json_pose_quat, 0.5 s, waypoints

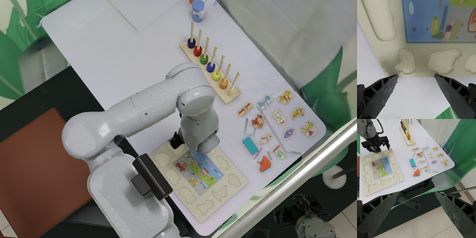R 387 -242 181, 21 53 -82, 93 -37 0, 78. L 269 169 12, -3 38 -93, -100 -7 0, 78. Camera 15 -169 1780, 15 21 -97, 81 -59 0
{"right": {"position": [0.387, -0.242, 0.181], "rotation": [0.168, -0.791, -0.533, -0.247], "gripper": 0.078}, "left": {"position": [0.269, 0.169, 0.012], "rotation": [0.132, -0.718, 0.668, 0.141], "gripper": 0.078}}

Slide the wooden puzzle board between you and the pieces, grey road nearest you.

{"right": {"rotation": [0.168, -0.791, -0.534, -0.247]}, "left": {"position": [0.273, 0.157, 0.013], "rotation": [0.134, -0.713, 0.674, 0.139]}}
